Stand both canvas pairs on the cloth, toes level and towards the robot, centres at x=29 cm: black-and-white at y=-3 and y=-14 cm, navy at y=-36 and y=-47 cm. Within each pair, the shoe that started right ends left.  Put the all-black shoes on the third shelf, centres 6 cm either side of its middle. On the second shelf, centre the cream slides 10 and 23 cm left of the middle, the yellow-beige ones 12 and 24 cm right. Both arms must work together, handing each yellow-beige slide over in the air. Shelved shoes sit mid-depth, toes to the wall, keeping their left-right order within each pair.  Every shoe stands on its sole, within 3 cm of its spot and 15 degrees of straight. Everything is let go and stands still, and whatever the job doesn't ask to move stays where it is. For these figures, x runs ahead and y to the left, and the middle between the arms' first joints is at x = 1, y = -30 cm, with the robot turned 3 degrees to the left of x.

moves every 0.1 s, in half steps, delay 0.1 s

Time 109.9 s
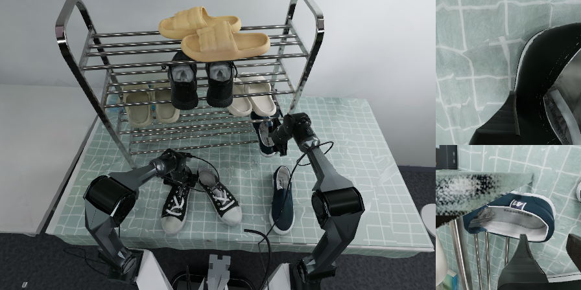C555 R564683383493594533518533407048 L476719354500600507599501489074

L498512498
L498512498
L498512498
L498512498
L498510498
L498510498
L498508498
L498508498
L498510498
L498510498
L498508498
L498508498
L498510498
L498510498
L492494503
L484476505
L459478519
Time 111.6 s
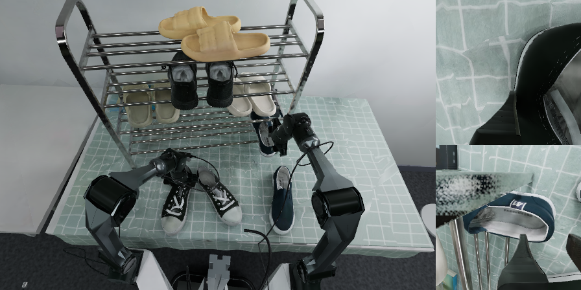C555 R564683383493594533518533407048 L476719354500600506599501489074

L438480535500504500490
L446482532
L444482534502506500490
L444484532
